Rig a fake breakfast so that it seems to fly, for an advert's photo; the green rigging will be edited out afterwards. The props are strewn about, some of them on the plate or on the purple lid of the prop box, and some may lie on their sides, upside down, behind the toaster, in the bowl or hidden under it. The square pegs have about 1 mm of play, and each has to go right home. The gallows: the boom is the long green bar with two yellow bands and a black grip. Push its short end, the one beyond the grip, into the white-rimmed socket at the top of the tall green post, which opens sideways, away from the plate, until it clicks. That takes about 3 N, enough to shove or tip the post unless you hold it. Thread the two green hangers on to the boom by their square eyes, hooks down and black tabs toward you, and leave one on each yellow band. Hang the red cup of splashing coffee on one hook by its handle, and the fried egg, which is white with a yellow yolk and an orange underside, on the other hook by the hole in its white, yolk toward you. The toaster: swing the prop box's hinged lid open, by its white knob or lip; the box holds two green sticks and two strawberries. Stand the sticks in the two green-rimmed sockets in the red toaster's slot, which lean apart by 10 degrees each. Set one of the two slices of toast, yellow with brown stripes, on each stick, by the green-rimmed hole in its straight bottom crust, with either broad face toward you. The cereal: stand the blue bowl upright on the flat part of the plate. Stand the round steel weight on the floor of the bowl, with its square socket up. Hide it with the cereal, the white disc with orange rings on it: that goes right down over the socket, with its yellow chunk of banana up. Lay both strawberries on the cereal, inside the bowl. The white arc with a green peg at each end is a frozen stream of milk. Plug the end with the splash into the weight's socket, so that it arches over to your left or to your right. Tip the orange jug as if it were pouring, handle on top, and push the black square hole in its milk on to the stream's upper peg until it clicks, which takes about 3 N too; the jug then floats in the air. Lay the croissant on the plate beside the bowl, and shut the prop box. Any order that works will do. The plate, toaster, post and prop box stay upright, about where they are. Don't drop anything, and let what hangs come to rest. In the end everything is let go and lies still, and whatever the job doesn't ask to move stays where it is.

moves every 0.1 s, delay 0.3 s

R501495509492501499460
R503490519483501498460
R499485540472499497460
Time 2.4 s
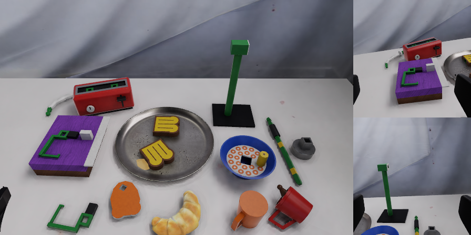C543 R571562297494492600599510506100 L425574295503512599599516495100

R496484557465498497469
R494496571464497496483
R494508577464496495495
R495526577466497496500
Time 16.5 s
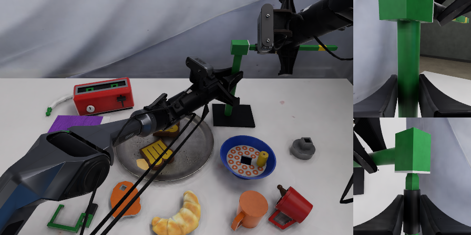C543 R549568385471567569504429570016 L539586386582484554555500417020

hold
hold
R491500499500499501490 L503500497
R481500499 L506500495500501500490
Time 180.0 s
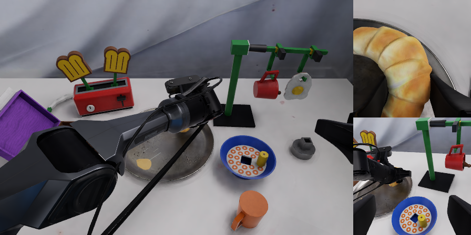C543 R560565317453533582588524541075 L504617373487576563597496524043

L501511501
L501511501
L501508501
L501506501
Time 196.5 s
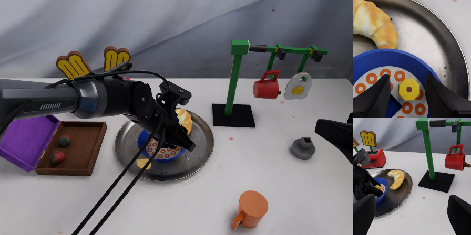C543 R560565317453533582588524541075 L498612351535586537572500431036

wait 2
R505514502492502500463 L501499499500500500464
R509528504484503500463 L501499499499500500464
R519547507473508497478 L500500499499500500480
R527561510466512494500 L500500499500500500483
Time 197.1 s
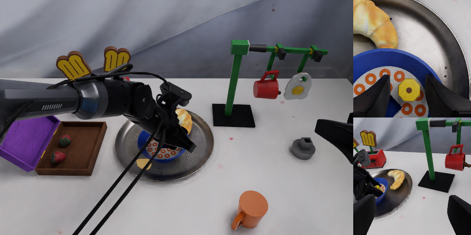C543 R560565317453533582588524541068 L499612350535586537572500431029

R537565513466516489500 L499486499499500500483
R544564516468518485500 L499471499499500500483
R547557526477519481500 L495465500
R547548536484518478500 L490463501
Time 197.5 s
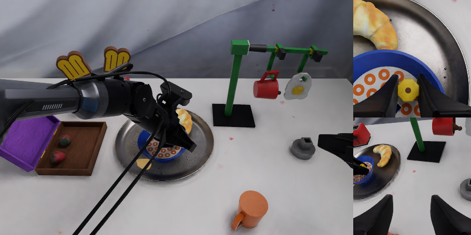C543 R565580319460557572592531526039 L499612351535586537572500430019

R535535550496514478500 L475471501500499501490
R523524560504510480500 L461477502
R507512558510505485500 L440479500500499503490
R496505552512501490500 L426480495499500503490
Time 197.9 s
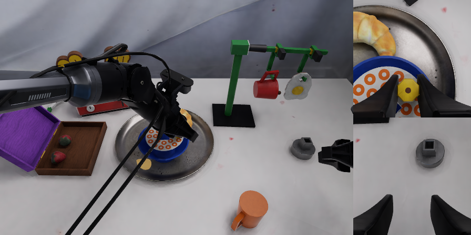C543 R579602328490583555599513499039 L498601350536586536572498430019

R495500533509499494500 L419480487
R498498518506500497500 L418479481
R501497509503500498500 L432482478
R501497506 L446486477500501499490
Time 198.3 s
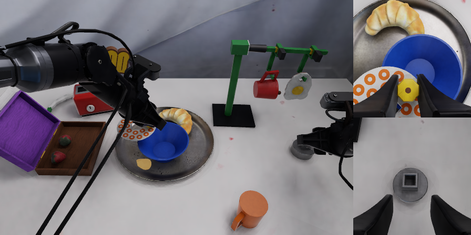C543 R579606344502579562600501496039 L476594351534587537573501431019

R501497505 L469492483
R502497505 L487497488
R501497505 L497499492
R501498503 L499500493
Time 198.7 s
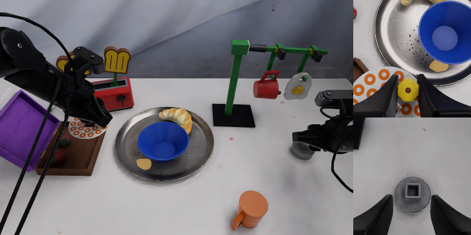C543 R579606345502578563600500496039 L456588346534586538573501432019

L499500494
L499501494
L499501495
L499500497
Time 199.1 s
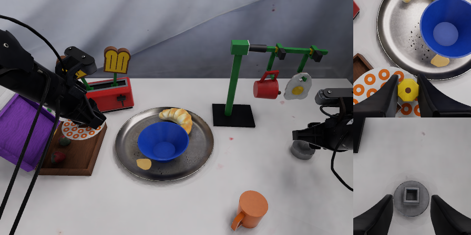C543 R580606346503577564600499496039 L456588345535586538572501431019

hold
hold
hold
hold
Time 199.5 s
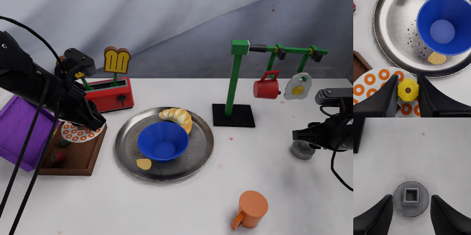C543 R580606346503577564600499496039 L456588344535586536572500431019

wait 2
R500509504501500500500
R501515507
R501518509501500501500
R500513506
R499510505
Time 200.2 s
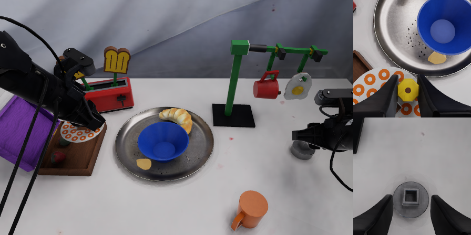C543 R580608347504576564600499496039 L456588344535586536572500431019

R500509505
R501508505
R501508505
R502507505
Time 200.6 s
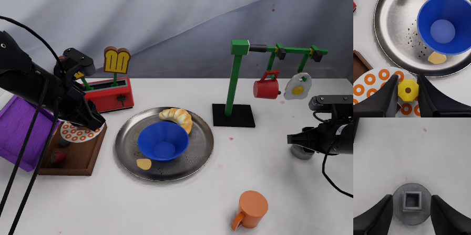C543 R579612349503577564600500496039 L456588344535586536572500431019

R503506505
R503506505
R503504504
R503501502
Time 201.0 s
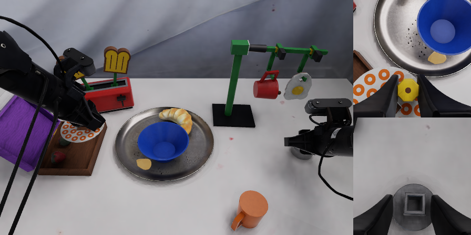C543 R579616350502577564600500497039 L456588344535586536572500431019

R503499501
R503499501
R503499501
R503499501
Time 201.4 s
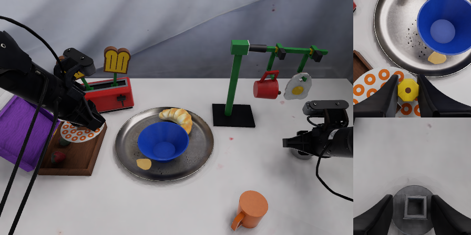C543 R579617351502577564600500498039 L456588344535586536572500431019

R503499500
R502499500
hold
hold
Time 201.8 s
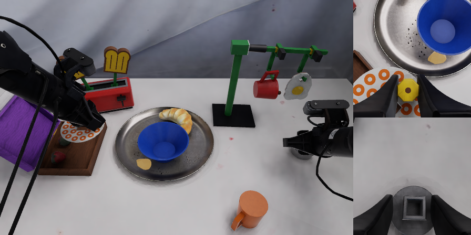C543 R579617351502576565600500497039 L456588344535586536572500431019

hold
R500500500500500500460
R500500500500500500460
R500500500500500500476
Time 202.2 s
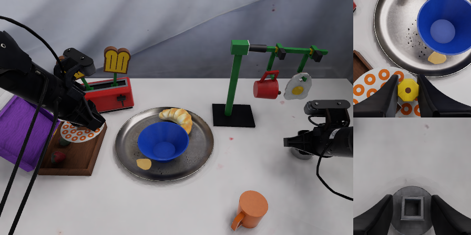C543 R580617351502576565600500496039 L456588344535586536572500431019

R500500500500500500479
R501486500500501499479
R503472500500501498479
R498465499499499499490
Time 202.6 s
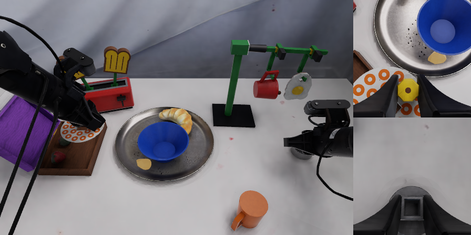C543 R580617351502576565600500497022 L456588344535586536572500431019

R492459504502497500490
R476457505503490499490
R461458503502483498490
R440459498499472498490
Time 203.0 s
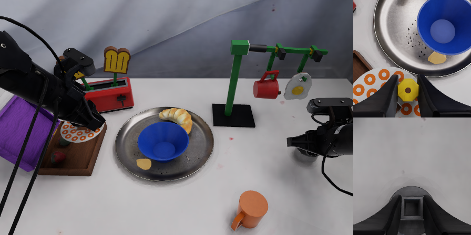C543 R580614348503581559600499496022 L456588344535586536572500431019

R427460495497465497490
R419463501497459497490
R416467507498458498490
R414472514500457500490
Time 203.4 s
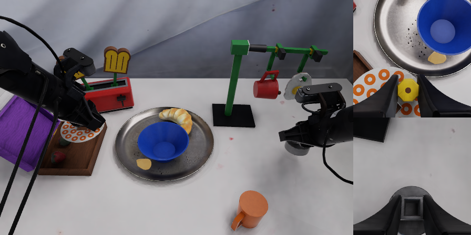C543 R568605346492584554599498517022 L456588344535586536572500431019

R414479517501458502490
R413482514502458504490
R412483509503458505490
R411482501504457507490
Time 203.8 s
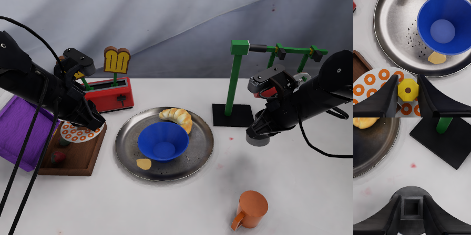C543 R538598349468587538576500565022 L456588344535586536572500431019

R411480494505456509490
R417483490506459511490
R423486487506462511490
R447489490505474509490
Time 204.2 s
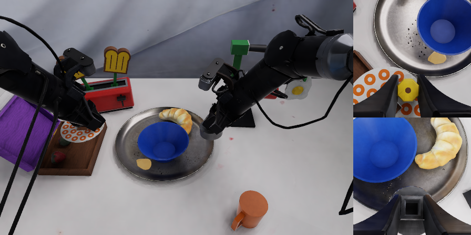C543 R510598351449584518538503593022 L456588344535586536572500431019

R468490494504485507490
R482495500503493505490
R488499508502497504490
R490495507502498504490
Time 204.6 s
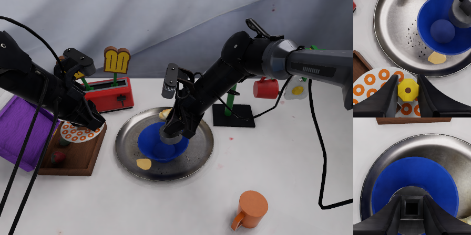C543 R491600348439579502505502600022 L456588344535586536572500431019

R491488504502499504490
R493482502503500504490
R493479502503500504490
R493479502503500504490
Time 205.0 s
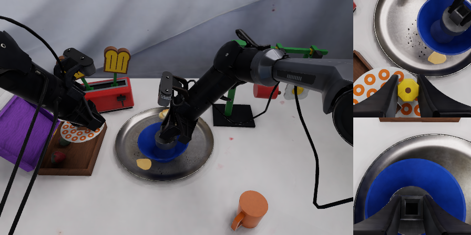C543 R490605349439579500503503600022 L456588344535586536572500431019

R493479502503500504490
R494481501503500503490
R495485500502499502490
R497491499
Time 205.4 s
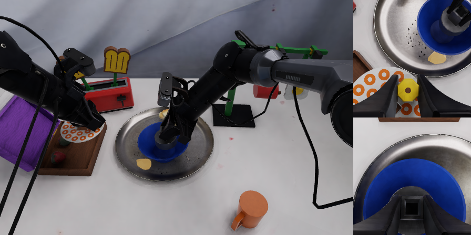C543 R490604350439579500503502600022 L456588344535586536572500431019

R499497498
R500501498
R500502498
R500501499
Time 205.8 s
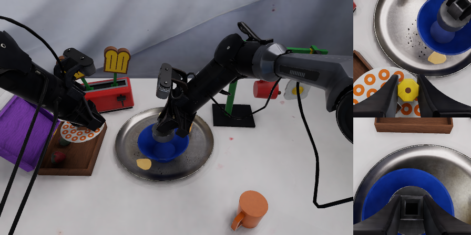C543 R489600351437577503503499600022 L456588344535586536572500431019

hold
hold
hold
hold
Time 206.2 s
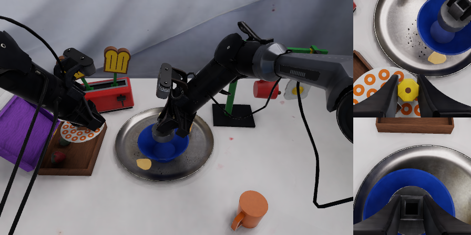C543 R489599351437577502503499600022 L456588344535586536572500431019

R500511499501501501490
R500520498503501503490
R500519498502501502490
R500518501503501502490
R500516502503501501490
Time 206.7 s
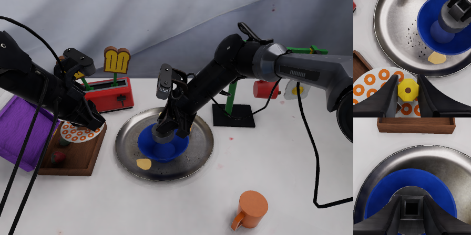C543 R489601350436577502503500600022 L456588344535586536572500431019

R501514502
R501516501
R501516500
R501517500
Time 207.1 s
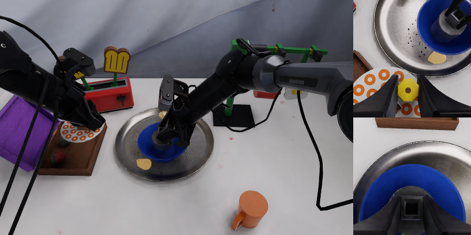C543 R488606350434575505503496600022 L456588344535586536572500431019

R501514500
R501513500
R501514499
R501515499
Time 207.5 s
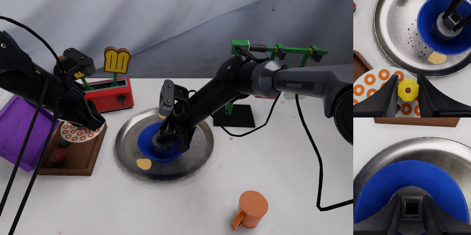C543 R488609350434575505503496600022 L456588344535586536572500431019

R502515499
R502512499
R502510499
R502508499
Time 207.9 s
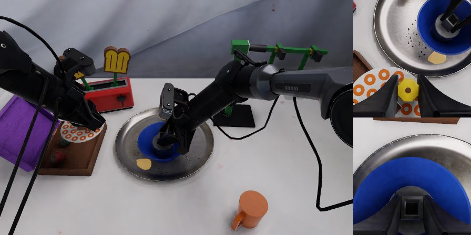C543 R488611350434575505503496600022 L456588344535586536572500431019

R502507499
R502507499
R502507499
R501506499
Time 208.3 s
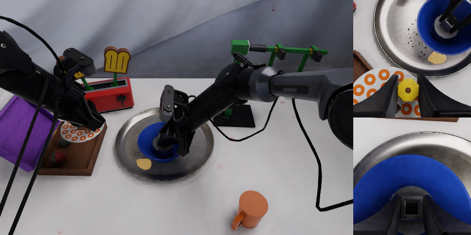C543 R488612350434575506504495600022 L456588344535586536572500431019

R501504499
hold
hold
hold
hold
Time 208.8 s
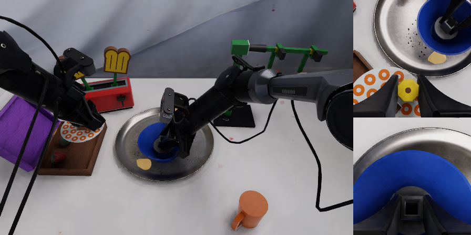C543 R489613350435576505504496600022 L456588344535586536572500431019

R500500500500500500521
R500500499500500500521
R508491499500500500516
R518487498
R525484495499500498500 L516505506499501500490
R532486494497501498500 L532509512
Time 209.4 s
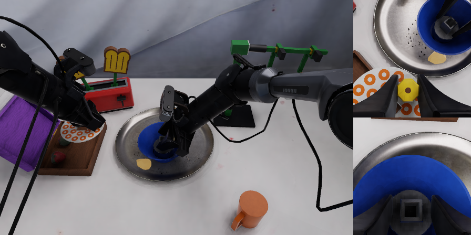C543 R488610350433574507505495600041 L456588344535586536572500431019

R545480494497505500500 L555516517499502500490
R557472494497510503500 L570522520
R565467492498514505500 L579525517501501500490
R566464490498516507500 L581525513502501499490
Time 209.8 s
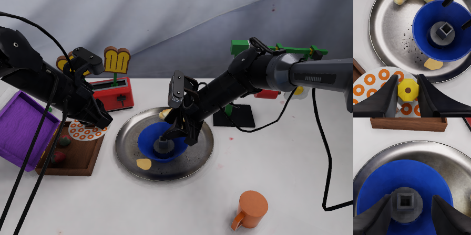C543 R495600351432572510508493599041 L464590346536586535571498429019

R565465483499516509500 L570522507
R563467478499517509500 L558518504503501499490
R561470471501518510500 L534511504
R560472467502519510500 L516505505
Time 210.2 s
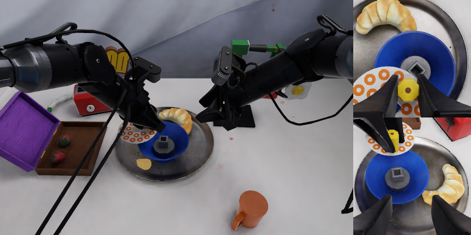C543 R517584350429566525527493596041 L491598349538587533569498427019

R558475460503521510500 L504501506
R556477456504523511500 L502500506
R551484448507526512500 L502501505
R547489443509528512500 L501501504
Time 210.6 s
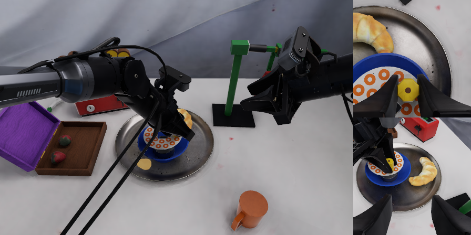C543 R536572342430556543547492588041 L499601349538586533568498427019

R536499448509526510500 L501501502
R526505456509523509500
R513508474505514506500
R504508487501505504500
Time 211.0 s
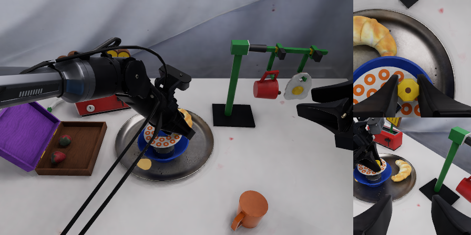C543 R554563325442541570574491566041 L499601350538586535569499427019

R500507496
R499508497497499501500
R498509497497499501500
R498509498497499501500
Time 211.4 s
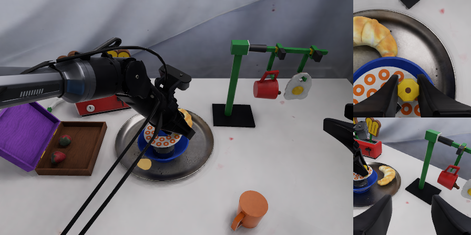C543 R559562317453532583585489552041 L499601350538586535569500427019

R498508498497499501500
R499506499
R499505499
R500503499
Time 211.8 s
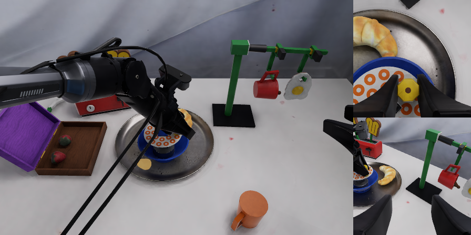C543 R559563317453532582585490552041 L499601350538586535569500427019

R500502499
hold
hold
hold
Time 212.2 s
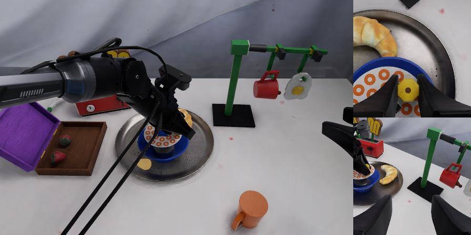C543 R559563316452532582584491553041 L499601350538586535569500427019

hold
L500503499
L500506499
L500509498
L499511496499501501490
L499512495
L499510495
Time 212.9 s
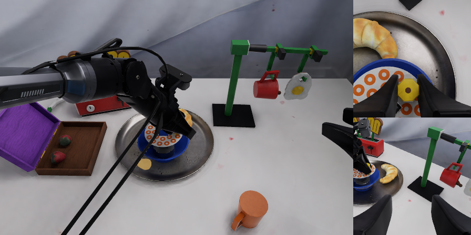C543 R559564316452532582584490553041 L499601351538585536569500427019

L499507496
L499505496
L499505496
L499505496
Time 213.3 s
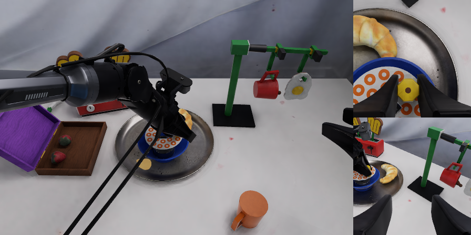C543 R559564316452532582584490553041 L499603351538585536569500427019

L499504496
L499503497
L500502498
hold
hold
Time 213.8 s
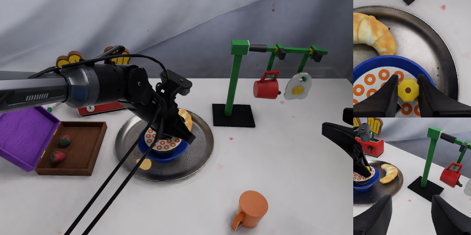C543 R559564316452532582584490553041 L499604350537586535568500427019

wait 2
L499501500
L498502501
L498503501
L499504502
L499506502
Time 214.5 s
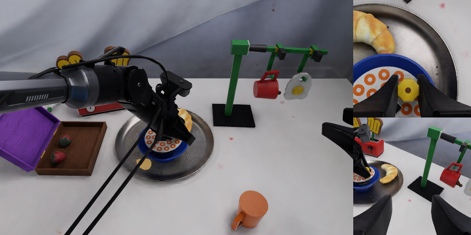C543 R559564316452532582584490553041 L499605350538586535568500427019

L499507502
L499508501
L499509501
L499508501
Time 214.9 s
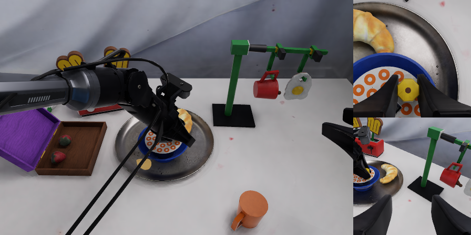C543 R559564316452532582584490553041 L499606349538586534568500427019

L499508502
L500508502
L500508501
L499505501
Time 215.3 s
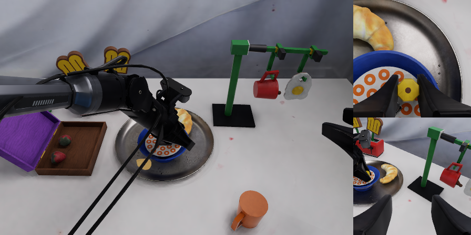C543 R559564316452532582584490553041 L499609349538586534568500427019

L499503501
hold
hold
hold
